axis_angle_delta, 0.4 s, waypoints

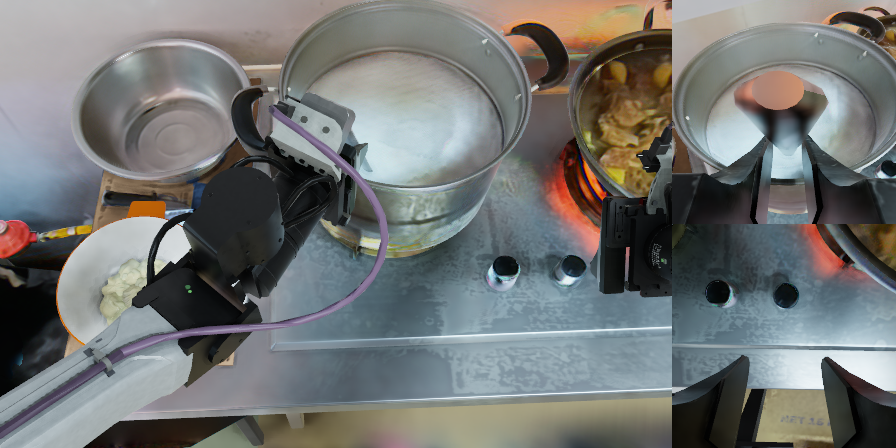R 253 -335 179, 64 1 -77, 1 -100 0, 59. L 348 -22 295, 85 -53 0, -53 -85 -3, 23. Camera -30 3 803, 49 -1 -87, -4 -100 -1

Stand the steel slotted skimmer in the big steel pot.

right position: 0.0 0.0 0.0; rotation: 0.36 -0.66 0.66 0.1; gripper: 6.0
left position: -0.6 0.3 -1.1; rotation: -0.64 0.68 0.36 1.3; gripper: 0.0
